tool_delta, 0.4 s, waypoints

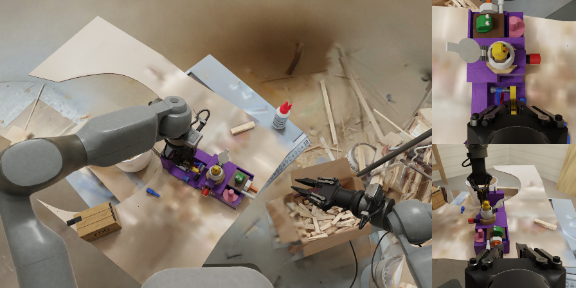R 236 928 329, -70 54 46, 55 0 83, 25. L -70 1028 422, 14 99 -7, -52 2 -85, 10. Camera 1113, 1 90 44, 100 -1 0

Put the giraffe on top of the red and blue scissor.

R500500500500500500499 L499493500500501499490
